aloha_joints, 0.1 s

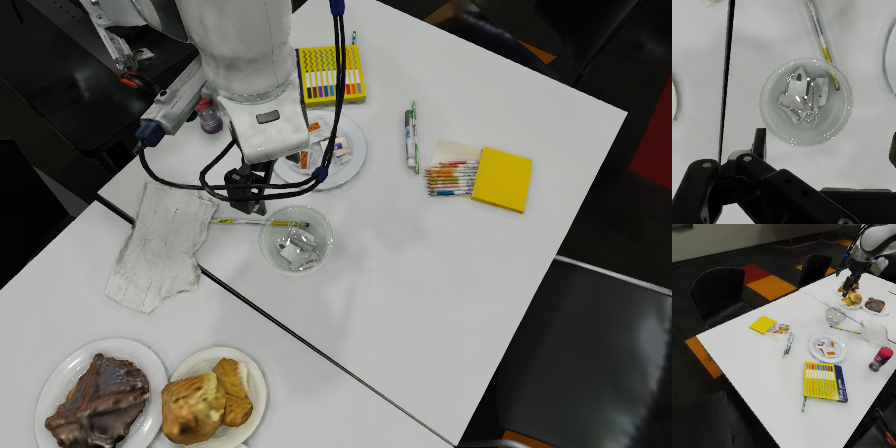R joints -36 27 23 -104 -13 130 -23, 622 -177 198, 0 0 -100, -25 97 0, 88. Camera 900 -372 716, -30 35 -89, 75 66 0
[-0.635, 0.474, 0.398, -1.814, -0.228, 2.260, -0.401, 1.00]

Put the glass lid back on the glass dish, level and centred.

done
